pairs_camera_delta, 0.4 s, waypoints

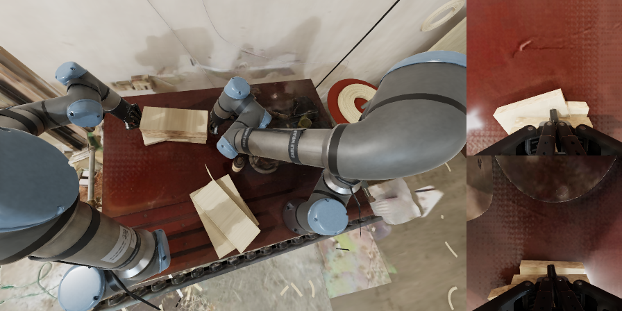R -112 -129 807, -42 30 86, 0 94 -33, 0. L -414 -142 773, 21 32 92, 0 -94 33, 0. Camera 776, 11 -33 -94

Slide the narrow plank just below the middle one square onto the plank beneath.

R: position x=-12 y=-20 z=+3 rotation rx=+0.7 ry=-2.3 rz=-5.7 grip=-1 | L: position x=-6 y=+12 z=-7 rotation rx=+0.7 ry=-1.9 rz=-6.0
